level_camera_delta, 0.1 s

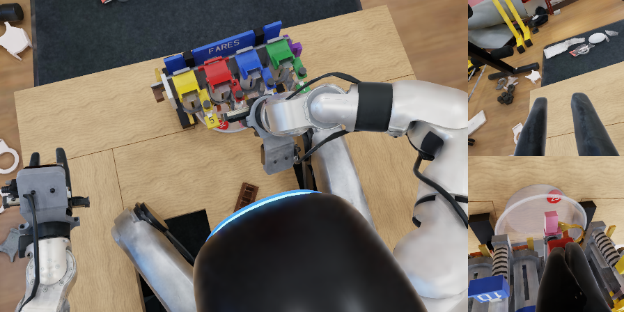R 21 609 212, -32 90 29, -91 -21 -35, 0. L -276 517 114, -28 26 92, 90 40 16, 21. Camera 942, 0 97 22, 100 0 0

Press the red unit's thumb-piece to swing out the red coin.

R500492501501500500500 L500500500500500500501
